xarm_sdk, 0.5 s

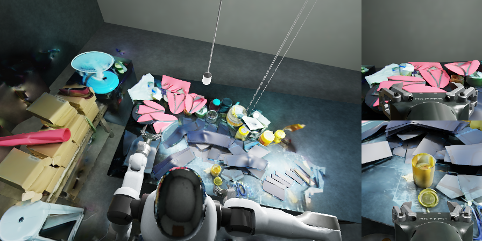R 229 -249 62, 64 10 -76, 16 -99 0, 80. L 548 226 200, 96 -14 -24, -15 -99 -2, 102. Camera -81 1 1346, 52 4 -86, 9 -100 1
right.set_servo_cartesian([228.7, -249.0, 61.6, 179.8, -40.2, 9.5])
right.set_gripper_position(665)
left.set_servo_cartesian([547.7, 225.8, 199.8, -176.2, -76.4, -12.0])
left.set_gripper_position(850)

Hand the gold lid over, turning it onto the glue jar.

right.set_servo_cartesian([239.2, -247.5, 43.6, 180.0, -40.1, 9.3])
right.set_gripper_position(662)
